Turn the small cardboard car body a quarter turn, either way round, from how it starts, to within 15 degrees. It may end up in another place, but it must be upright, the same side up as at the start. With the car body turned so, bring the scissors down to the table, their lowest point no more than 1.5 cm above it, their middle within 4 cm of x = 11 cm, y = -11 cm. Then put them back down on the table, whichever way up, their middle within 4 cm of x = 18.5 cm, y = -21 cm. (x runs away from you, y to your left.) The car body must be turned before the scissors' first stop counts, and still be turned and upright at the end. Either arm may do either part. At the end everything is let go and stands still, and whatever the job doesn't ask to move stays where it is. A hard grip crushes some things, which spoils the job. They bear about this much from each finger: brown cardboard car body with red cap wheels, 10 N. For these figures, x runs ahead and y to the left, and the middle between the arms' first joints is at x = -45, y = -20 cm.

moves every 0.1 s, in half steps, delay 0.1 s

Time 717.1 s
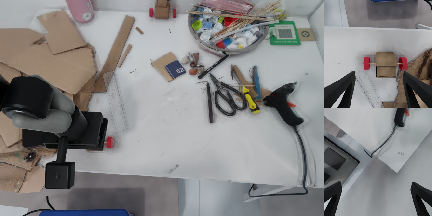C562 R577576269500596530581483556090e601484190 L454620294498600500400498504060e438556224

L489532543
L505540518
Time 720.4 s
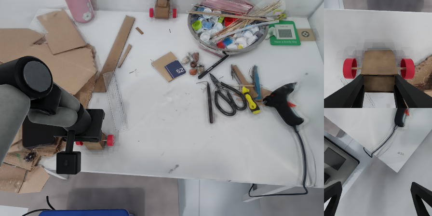C562 R577576269500596530581483556090e601484190 L453633302501600501400501504035e445553232

L496498498e502490504
hold
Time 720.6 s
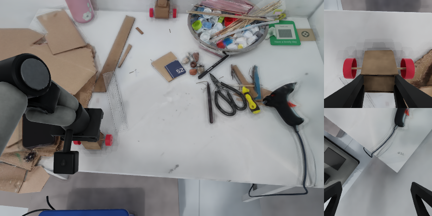C562 R577576269500596530581483556090e601484190 L452633301500600500400500506035e445552232

L498498502
hold
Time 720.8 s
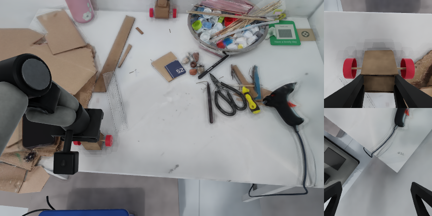C562 R577576269500596530581483556090e601484190 L452633301500600500400500506035e445551232

hold
L498500500500482500500
L498500500500466500500
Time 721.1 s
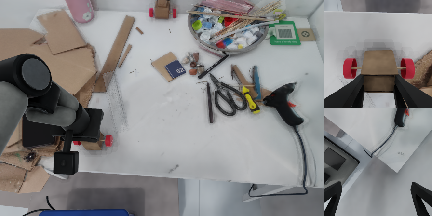C562 R577576269500596530581483556090e601484190 L453633301501600500400501503035e445551232

L490500499498436502500
L486498499498414504500
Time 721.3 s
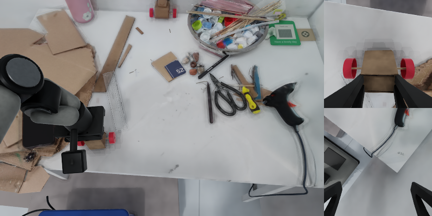C562 R577576269500596530581483556090e601484190 L454633301502600501401502487035e444549231

L482494497498404504500
L480492498498404504500
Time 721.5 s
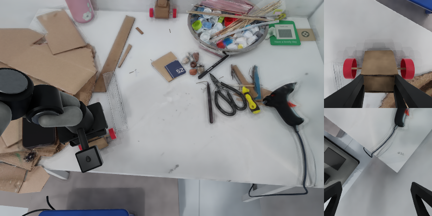C562 R577576269500596530581483556090e601484190 L454634302502600501411502455035e442545229

R495510512502500502500 L488494497498406502500
R488522523502502504500 L493500492498406502500
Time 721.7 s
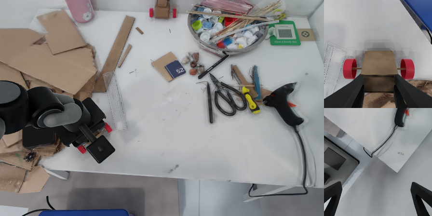C562 R577576269500595530581483556090e601484191 L453633302501600501432502427035e439542225

R476548550507504508490 L495500490498416500500
R463566571509504511490 L499500492498426500500
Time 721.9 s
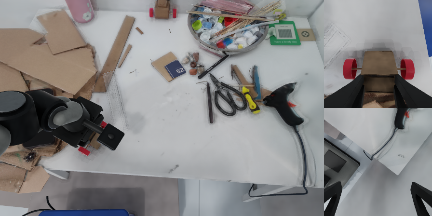C562 R576579272499595531582483554087e601486194 L452633302501600502460502408035e437540223

R454580582509502515487 L498502494498446500500
R452586584509504515492 L504504494498464500500
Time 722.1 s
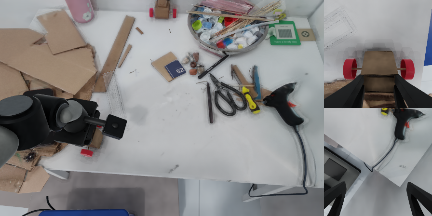C562 R572585280494593535584485553077e600489202 L451633302500600502485502401035e436540223

R452588584509504513487 L506512496498484500500
R450590582507504516492 L508518497e500520500
